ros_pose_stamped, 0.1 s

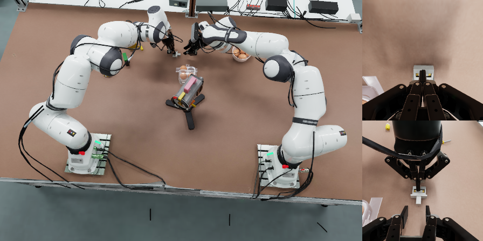R 641 26 52, 0 69 -72, 100 -1 0, 36. L 641 101 27, 0 -27 -96, 100 -1 0, 0. Camera -302 10 1276, 36 1 -93, 6 -100 1
right_pose: {position: {x: 0.6410, y: 0.0257, z: 0.0521}, orientation: {x: -0.659, y: -0.654, z: -0.263, w: 0.262}}
right_gripper: {position: 0.0363}
left_pose: {position: {x: 0.6409, y: 0.1012, z: 0.0267}, orientation: {x: 0.703, y: 0.698, z: -0.097, w: 0.095}}
left_gripper: {position: 0.0003}

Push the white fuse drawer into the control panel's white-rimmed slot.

right_pose: {position: {x: 0.6411, y: 0.0257, z: 0.0522}, orientation: {x: -0.659, y: -0.654, z: -0.263, w: 0.262}}
right_gripper: {position: 0.0365}
left_pose: {position: {x: 0.6419, y: 0.1001, z: 0.0368}, orientation: {x: 0.704, y: 0.697, z: -0.099, w: 0.098}}
left_gripper: {position: 0.0005}
